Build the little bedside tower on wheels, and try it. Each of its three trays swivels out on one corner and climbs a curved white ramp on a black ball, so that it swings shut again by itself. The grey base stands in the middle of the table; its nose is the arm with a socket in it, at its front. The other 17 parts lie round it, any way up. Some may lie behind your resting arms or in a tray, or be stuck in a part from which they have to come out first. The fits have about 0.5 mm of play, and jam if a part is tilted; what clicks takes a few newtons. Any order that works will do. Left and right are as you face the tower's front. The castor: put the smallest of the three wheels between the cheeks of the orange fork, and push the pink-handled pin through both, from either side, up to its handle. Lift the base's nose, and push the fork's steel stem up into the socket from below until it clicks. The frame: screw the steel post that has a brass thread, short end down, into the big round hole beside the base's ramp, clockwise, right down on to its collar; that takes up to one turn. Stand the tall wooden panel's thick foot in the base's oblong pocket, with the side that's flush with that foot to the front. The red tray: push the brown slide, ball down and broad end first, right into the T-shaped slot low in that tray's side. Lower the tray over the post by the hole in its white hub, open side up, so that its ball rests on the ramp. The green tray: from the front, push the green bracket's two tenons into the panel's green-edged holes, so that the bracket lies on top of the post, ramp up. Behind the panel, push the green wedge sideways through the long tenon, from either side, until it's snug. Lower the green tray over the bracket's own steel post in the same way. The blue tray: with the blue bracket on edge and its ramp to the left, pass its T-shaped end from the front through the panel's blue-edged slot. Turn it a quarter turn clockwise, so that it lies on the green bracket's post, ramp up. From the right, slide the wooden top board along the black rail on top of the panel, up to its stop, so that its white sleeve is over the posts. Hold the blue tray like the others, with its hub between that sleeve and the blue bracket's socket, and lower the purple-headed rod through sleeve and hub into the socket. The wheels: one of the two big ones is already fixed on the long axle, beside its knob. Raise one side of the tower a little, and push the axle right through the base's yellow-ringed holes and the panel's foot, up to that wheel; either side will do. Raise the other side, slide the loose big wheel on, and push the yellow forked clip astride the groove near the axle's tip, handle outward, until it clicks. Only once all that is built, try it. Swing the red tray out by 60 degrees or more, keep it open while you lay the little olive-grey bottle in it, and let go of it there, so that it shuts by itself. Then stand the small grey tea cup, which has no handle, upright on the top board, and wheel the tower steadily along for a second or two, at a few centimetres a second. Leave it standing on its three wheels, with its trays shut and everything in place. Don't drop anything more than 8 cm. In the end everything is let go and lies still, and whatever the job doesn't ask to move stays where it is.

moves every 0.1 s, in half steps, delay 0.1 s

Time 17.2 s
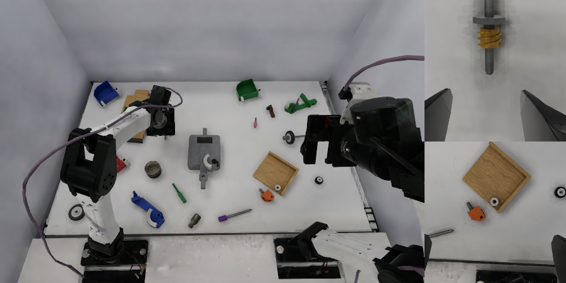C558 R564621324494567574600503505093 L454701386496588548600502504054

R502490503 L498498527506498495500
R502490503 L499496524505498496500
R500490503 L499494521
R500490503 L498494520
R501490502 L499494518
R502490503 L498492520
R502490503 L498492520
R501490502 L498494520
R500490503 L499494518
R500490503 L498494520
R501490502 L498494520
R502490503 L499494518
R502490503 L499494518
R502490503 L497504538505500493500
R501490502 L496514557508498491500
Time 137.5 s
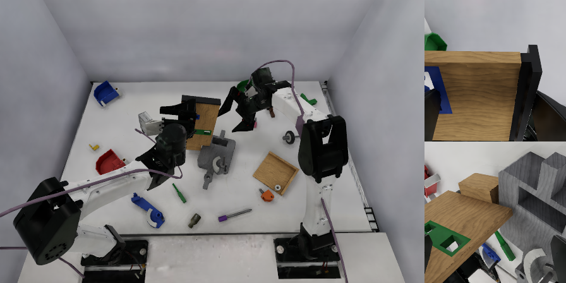C558 R513683386431571517567571477092 L484650377498510599514402510071

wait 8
R510500497500504503500 L498484501
R521500494498506504500 L497468500
R543500487493514511500 L494452499
R563488486495522517500 L494438499
R580476488496532524500 L493424498
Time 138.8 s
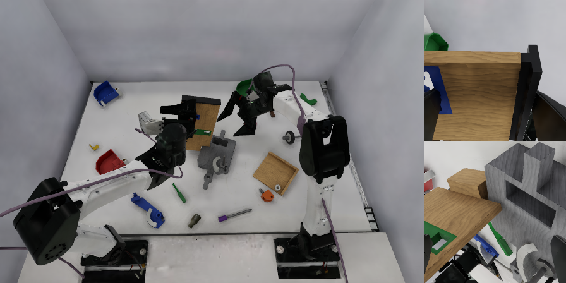C558 R516687383431571514566570472092 L484649377498511599515402511071

R585468491497536525500 L493422498
R567468498499530524500 L492438499
R535472506502518519500 L492442499
R507480509504510512500 L494440499
R496486508505504509500 L496428498
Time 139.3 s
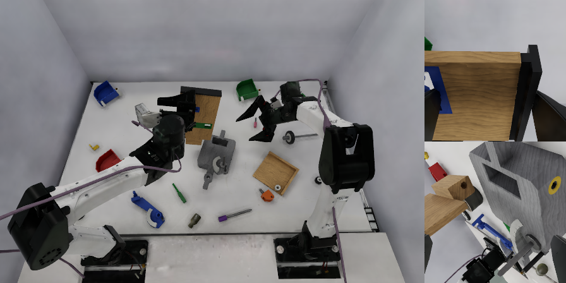C558 R531685380428565524552574458092 L484640377499510600514401510071

R494488505505502506500 L496416498
R495488504504502505500 L501422494500502497490
R497488502 L507432492500506497490
R497490502 L521454491501514494490
R497490502 L537466491504522489490
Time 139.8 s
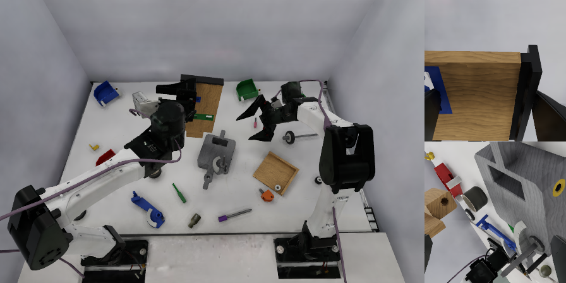C558 R531684381427563525551575458092 L486629378500509600513401509071

R497490502 L551478490506530485490
R497490502 L562480492510534480490
R497490502 L568488495511536476490
R497490502 L572502497511538476490
R498490501 L557520498508530481490
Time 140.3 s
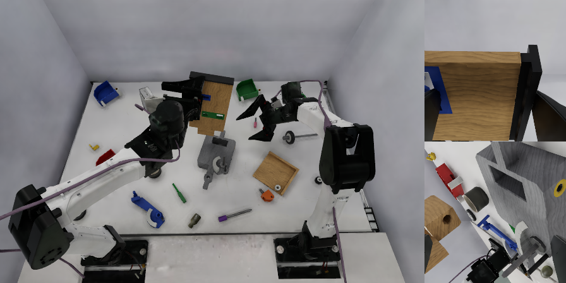C558 R531684381427563526550576457092 L494626376516505599506400504071

R498494501 L543524497506522485490
L525516496506514488490
L513508497507508489490
L509506498505506491490
L506502501504504492490
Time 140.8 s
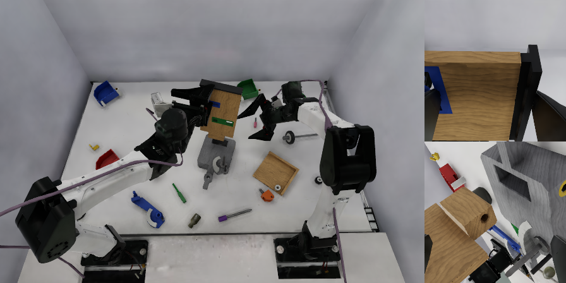C558 R531683381426562527549576458092 L500633376526503596502400502071

L507504502504504492490
L506508501502502493490
L504512502502502493490
L504516502
L504512502
